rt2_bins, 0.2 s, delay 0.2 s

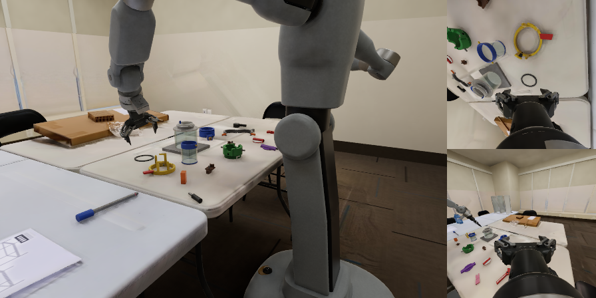R 300 -585 316, 84 47 -28, 48 -88 -3, 102. L 561 210 86, 31 -46 -83, 43 85 -31, 102. Camera -246 975 371, 49 -82 -29, -86 -51 0

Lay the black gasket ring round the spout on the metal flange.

0 128 128 128 128 128 128 0 131 125 121 157 139 94 0
